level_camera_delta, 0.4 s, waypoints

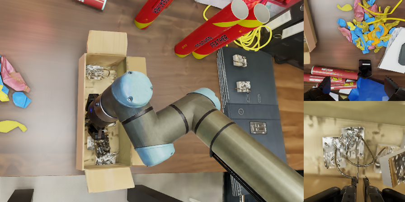R 116 787 68, -14 98 -15, 13 -13 -98, 13. L -142 412 103, -1 87 48, -100 0 -1, 88. Camera 849, 37 91 17, 93 -38 0

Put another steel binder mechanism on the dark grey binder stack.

R497517500500500500499
